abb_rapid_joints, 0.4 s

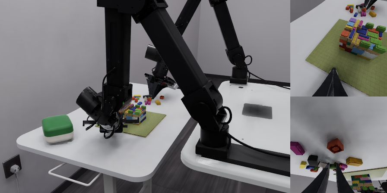R joints 16 111 50 -10 -16 137, 337 -160 23, 20 36 -91, -87 49 0, 14. L joints -3 122 39 29 47 47, 346 155 16, 33 -75 -57, -91 -41 1, 0. Camera -72 841 409, 38 -86 -34, -91 -40 0
T_ROB_R: MoveAbsJ [16.0,111.2,50.1,-9.8,-16.3,136.5], vmax, fine, tool0;
T_ROB_R: g_MoveTo 14.4;
T_ROB_L: MoveAbsJ [-2.9,122.5,39.2,29.2,46.6,47.3], vmax, fine, tool0;
T_ROB_L: g_MoveTo 0.0;

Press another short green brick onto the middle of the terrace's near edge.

T_ROB_R: MoveAbsJ [17.9,108.2,55.1,-21.7,-13.1,134.7], vmax, fine, tool0;
T_ROB_R: g_MoveTo 10.3;
